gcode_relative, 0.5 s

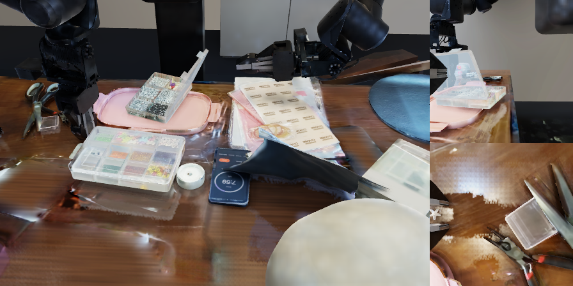R 358 -179 16, 0 1 -100, -94 33 0, 22. L 218 183 114, -9 -99 -14, 1 14 -99, 0. Camera 1117 117 613, -77 0 -64, 0 100 0

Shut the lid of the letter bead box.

T1 G91 G1 X-6.9 Y-7.6 Z50.8 A-0.3 B0.8 C-0.1 S23.1
T2 G91 G1 X17.5 Y-31.0 Z-4.5 A0.0 B2.1 C-1.6 S0.0
